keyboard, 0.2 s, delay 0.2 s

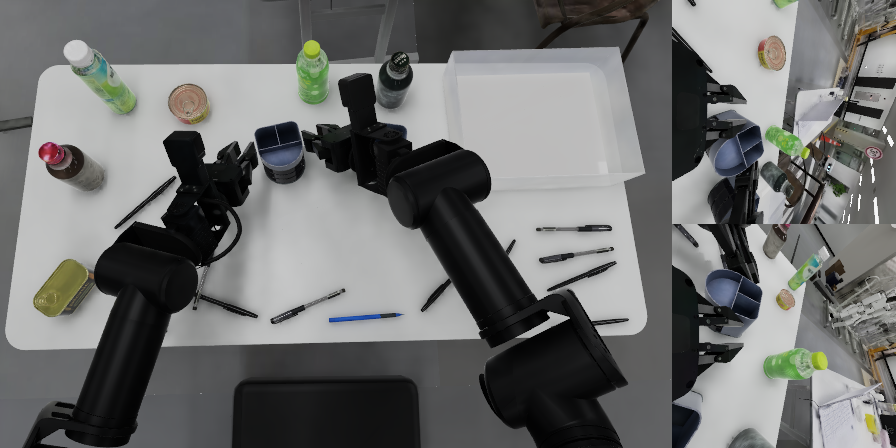R -16 766 340, -57 65 50, 80 30 52, 27. L -147 765 307, 25 51 82, 96 -26 -13, 26. Camera 847, 3 98 22, 100 -3 0

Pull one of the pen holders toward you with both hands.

R> a2 s3 x1 L> d2 s2
